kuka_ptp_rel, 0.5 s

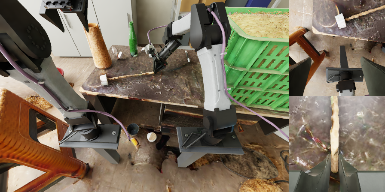R joints 15 136 107 -64 -44 -95, 404 -26 477, -22 66 -71, 95 32 1, 13. L joints 12 85 111 -88 4 10, 267 279 770, 46 2 -89, 2 -100 -1, 87. Camera -176 4 917, 65 5 -76, 5 -100 -2

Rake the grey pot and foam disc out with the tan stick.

R: PTP_REL {A1 -0.03, A2 0.29, A3 0.53, A4 -0.67, A5 0.07, A6 -0.51}
R: GRIP(40.4)
